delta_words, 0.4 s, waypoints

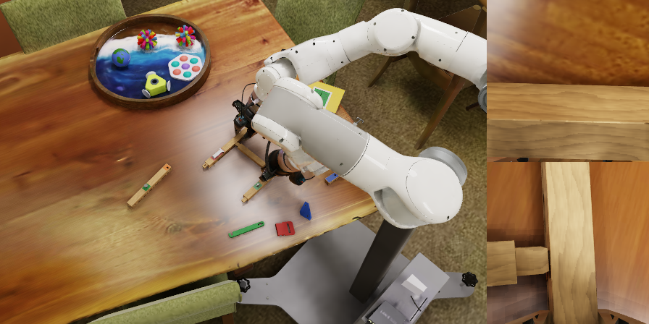R -13 1187 806, -35 94 -2, -67 -23 71, 22. L 65 1190 693, -36 86 35, -69 0 -73, 18. Camera 1204, 0 86 51, 100 0 0

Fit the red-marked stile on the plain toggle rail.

R right 2 up 1 near 3 tipaway 0 close 22 L right 0 tipaway 0 close 18
